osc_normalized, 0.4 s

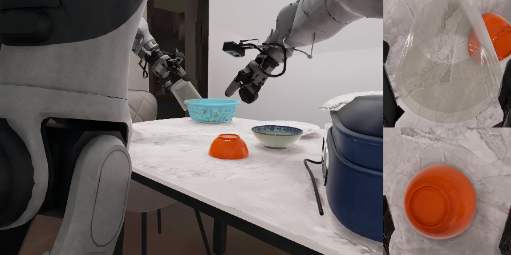R 353 -215 158, 6 65 -75, 91 -34 -22, 79. L 433 -12 180, 14 -66 -74, -33 -73 60, 72. Camera -469 -392 222, 92 35 -18, 36 -93 0

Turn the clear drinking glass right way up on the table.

[0.040, 0.313, 0.194, 0.574, 0.413, -0.146, -0.61, -0.194, 0.095, 0.122, -0.712, 0.099, 0.093, 0.14]
